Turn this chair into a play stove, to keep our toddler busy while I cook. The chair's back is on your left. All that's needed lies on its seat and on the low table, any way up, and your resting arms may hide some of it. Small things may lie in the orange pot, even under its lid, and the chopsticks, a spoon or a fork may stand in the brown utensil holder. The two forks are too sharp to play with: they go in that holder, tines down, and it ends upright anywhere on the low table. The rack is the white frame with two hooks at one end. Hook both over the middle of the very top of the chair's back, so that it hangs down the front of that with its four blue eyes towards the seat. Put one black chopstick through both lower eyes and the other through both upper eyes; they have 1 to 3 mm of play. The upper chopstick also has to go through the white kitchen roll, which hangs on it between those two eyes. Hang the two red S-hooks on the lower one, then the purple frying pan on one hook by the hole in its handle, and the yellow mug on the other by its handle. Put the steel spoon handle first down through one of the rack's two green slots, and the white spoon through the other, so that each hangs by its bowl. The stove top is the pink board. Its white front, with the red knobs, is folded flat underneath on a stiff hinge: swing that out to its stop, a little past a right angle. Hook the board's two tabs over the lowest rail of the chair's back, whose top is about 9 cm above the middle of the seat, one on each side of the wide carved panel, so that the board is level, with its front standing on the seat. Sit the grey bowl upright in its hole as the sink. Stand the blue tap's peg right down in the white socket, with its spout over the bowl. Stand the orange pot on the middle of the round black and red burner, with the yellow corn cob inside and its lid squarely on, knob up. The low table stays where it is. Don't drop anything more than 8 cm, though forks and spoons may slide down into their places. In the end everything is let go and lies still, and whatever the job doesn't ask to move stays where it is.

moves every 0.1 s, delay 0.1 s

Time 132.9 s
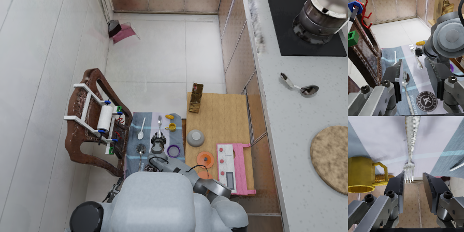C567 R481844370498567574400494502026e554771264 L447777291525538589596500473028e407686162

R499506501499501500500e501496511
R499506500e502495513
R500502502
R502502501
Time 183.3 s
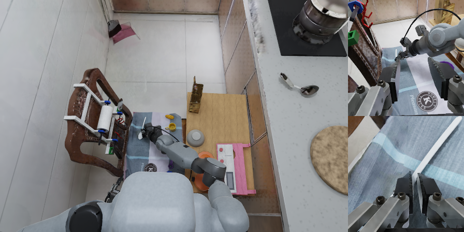C567 R451856380447569550584532544010e550761287 L447778290525538589596500473034e358695217

hold
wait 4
R504493498
R507485495
R507479495
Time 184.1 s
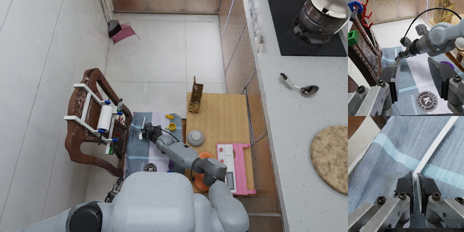C567 R452855379448569550584532543008e552761286 L447778290525538589596500473034e358695217

R504476494500500501494
R499482497
R496490499
R497496500
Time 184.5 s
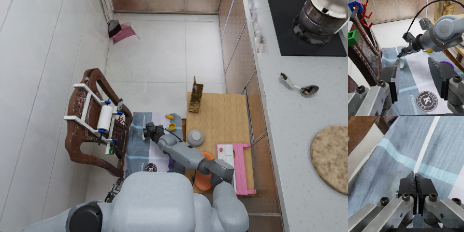C567 R455849378448569550584532543005e558761285 L447778290525538589596500473034e358695217

R498496500
R498496501
R498497501
R498497501
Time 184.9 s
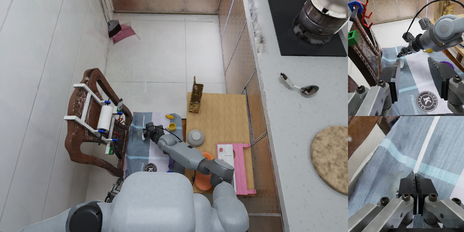C567 R454849377448569550584532543005e559761285 L447778290525538589596500473034e358695217

R498497501
R499497501
R499497501
R498497501
R498497501
R499497501
R499497501
R498497501
R502493499503497498496
R505489497506495496496
R509484494510492493496
R510479492513490492496
R510476490514489491496
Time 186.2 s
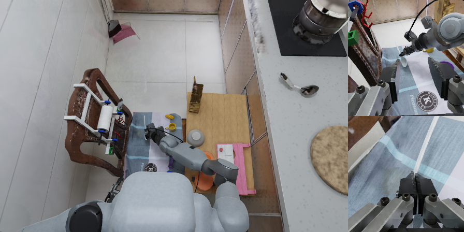C567 R458846376450568553583520552005e564759285 L447778290525538589596500473034e358695217

R510477489514488491496
R508476489514488491496
R510477490513489491496
R509477489513489491496
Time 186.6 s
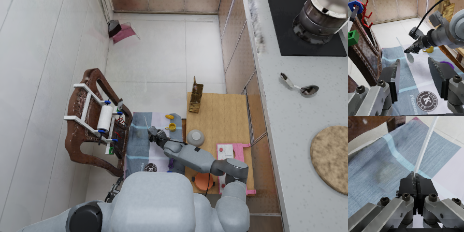C567 R464838373450564558575497566005e575755286 L447778290525538589596500473034e358695217

R510477489513488491496
R511478488513488491496
R511477489513489491496
R510478488514489490496
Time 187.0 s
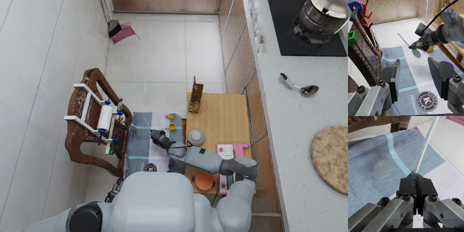C567 R470830369450560562562474574005e585749286 L447778290525538589596500473034e358695217

R508478489514489491496e519488498
R507479489513489491496e518488497
R507480489513490491496
R504479489514490491496
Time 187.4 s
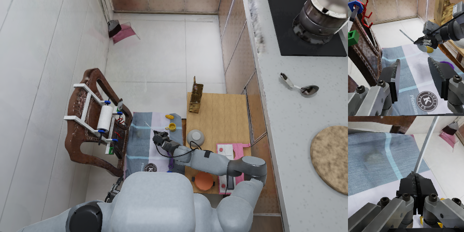C567 R475823366449554566545451575005e592744286 L447778290525538589596500473034e358695217

R502480490514490491496
R501480490514490491496
R501481491514490492496
R501481491514490492496
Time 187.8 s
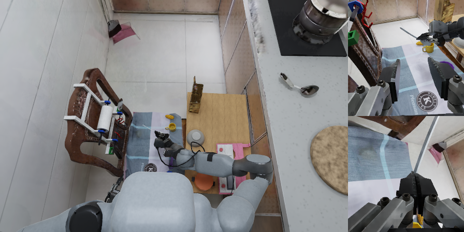C567 R476815362446547570527431567005e597739287 L447778290525538589596500473034e358695217

R501482491514490491496
R501481491515490491496e509490500
R501481491515490491496e509490498
R502483491514491492496
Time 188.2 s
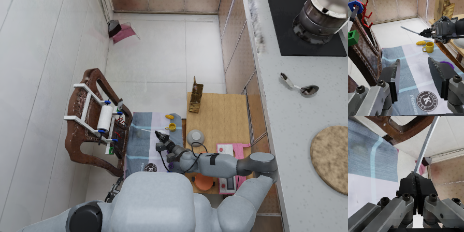C567 R477808360442539571509416553005e600734288 L447778290525538589596500473034e358695217

R501482491514491492496
R502482491514491491496
R502481491514490491497
R501481491514490491497
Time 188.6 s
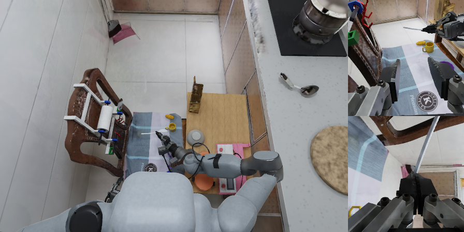C567 R478802356437531571492406534004e603729289 L447778290525538589596500473034e358695217

R502482491514491491497
R501482490514491491497e510488497
R502482490514491491497e510489495
R501481492514491491497
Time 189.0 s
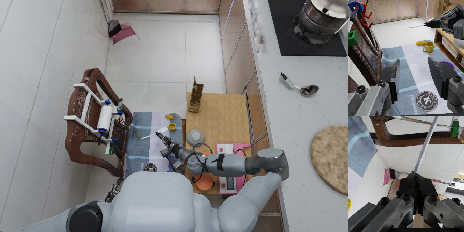C567 R479795353431525568475404511004e606723290 L447778290525538589596500473034e358695217

R499481491514491491497
R498481490515492491497e507490497
R498481489515493491497e508493494
R497480489514494491497
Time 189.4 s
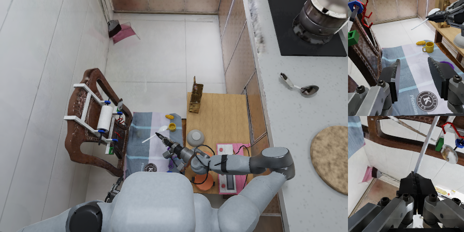C567 R479788349426520565463408486004e609718290 L447778290525538589596500473034e358695217

R495479488515493491497
R495479487515492491497e508493493
R496481488514493490497e510497488
R497480490514494491497
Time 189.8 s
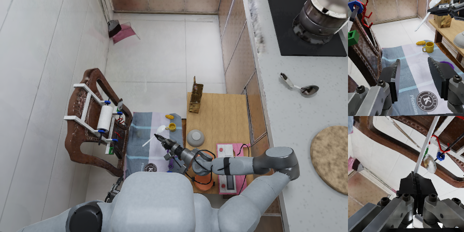C567 R478781345423517561453420463004e611715289 L447778290525538589596500473034e358695217

R494478488515493492497
R496479489515493491497e509496490
R496480488515493490497e511499485
R497479490515494491497
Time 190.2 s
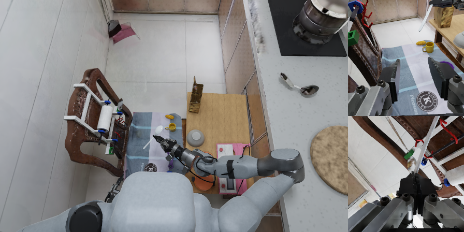C567 R477774340419515557448438441004e614712286 L447778290525538589596500473034e358695217

R495478489515493492497
R493479488515494491497e506496492
R492480488515494491497e506500491
R486479486516494492497
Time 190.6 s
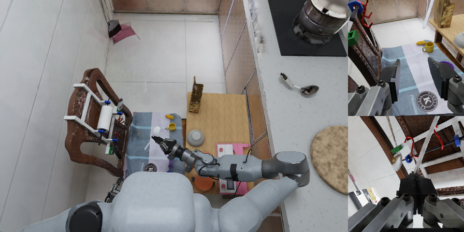C567 R475768336416514552447461425004e616710283 L447778290525538589596500473034e358695217

R482479487517494492497
R475479484516494493497
R472480483516495493497
R468481481517495493497e486511515
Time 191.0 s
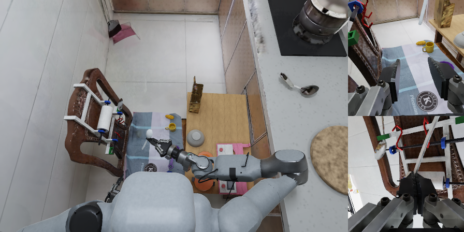C567 R468761331414512549449487415004e615711286 L447778290525538589596500473034e358695217

R467481481517494494497e484513516
R479487488509496497497
R480487489510497497497
R475484487515497494497
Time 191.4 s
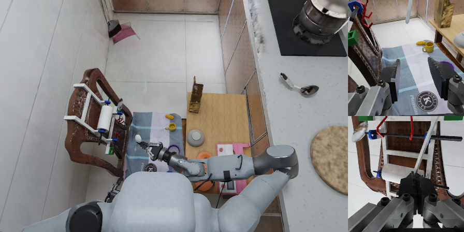C567 R458756326412509546454508411004e609714291 L447778290525538589596500473034e358695217

R479487486510496497497
R480487487510496497497
R475486486514496494497
R479487488510497496497
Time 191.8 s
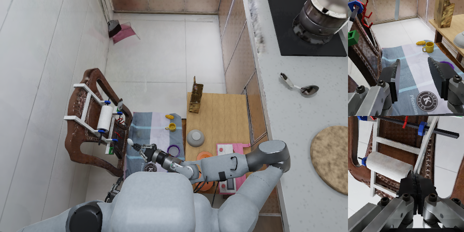C567 R450752322411508544459527413004e603715297 L447778290525538589596500473034e358695217

R480486487510496496497
R475485486515496494497e478502517
R480486488510496497497e483502513
R480486488510497497497
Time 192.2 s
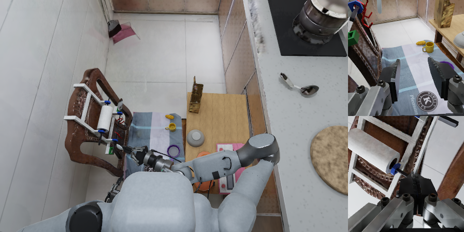C567 R441748317409507541466545417004e595716304 L447778290525538589596500473034e358695217

R477486488513497494497
R480486488510496496497
R482490494506498499497
R481495497504499499497e477495515
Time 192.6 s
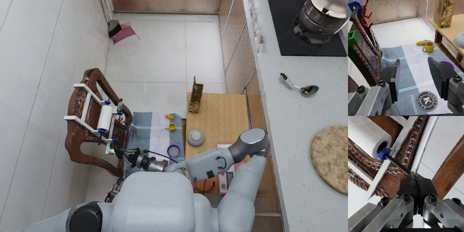C567 R434744314408507539472557423004e587715309 L447778290525538589596500473034e358695217

R480496497503499500497e476494515
R486498498503499499497
R491499499
R492499500
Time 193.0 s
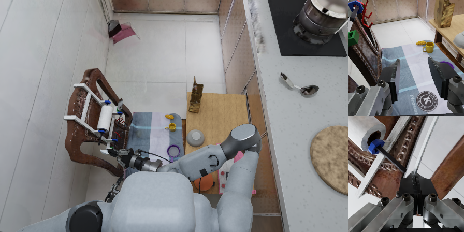C567 R428743313408506538473561425004e579715314 L447778290525538589596500473034e358695217

R492498500
R493498500
R494499500
R494499500
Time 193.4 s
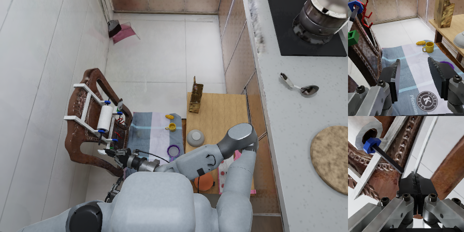C567 R425743313408506538474561425004e576715315 L447778290525538589596500473034e358695217

R493499500
R494498500
R497498500
R499498500
